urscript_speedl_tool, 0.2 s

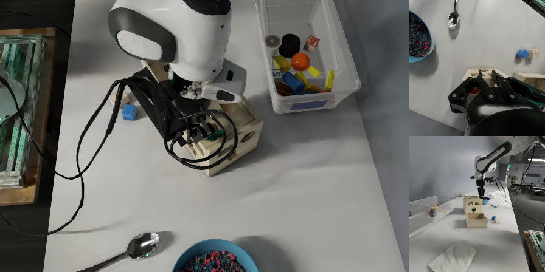R -39 708 364, -12 99 -9, -56 1 83, 35. Camera 842, 0 89 45, 100 0 0

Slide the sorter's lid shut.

speedl(in_tool([0.001, -0.002, -0.001, 0.00, 0.00, 0.00]), a=5)
rq_move(155)
